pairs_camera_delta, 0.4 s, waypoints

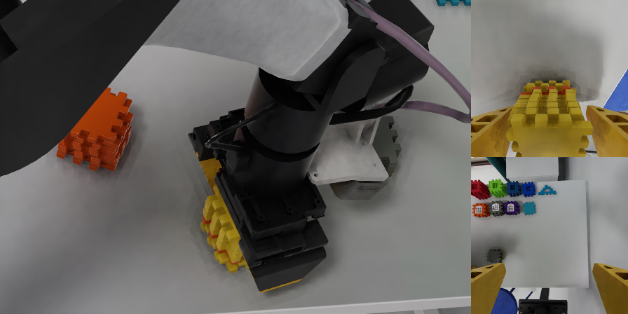R 392 -208 757, -25 12 96, 97 -1 25, 94. L 7 53 828, -19 55 81, 38 80 -46, 73. Camera 721, 19 -56 -81

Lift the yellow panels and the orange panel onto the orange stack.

R: position x=+0 y=+0 z=+0 rotation rx=+0.1 ry=+0.0 rz=-0.1 grip=+1 | L: position x=-1 y=-2 z=+2 rotation rx=+0.6 ry=-0.3 rz=+0.4 grip=-11
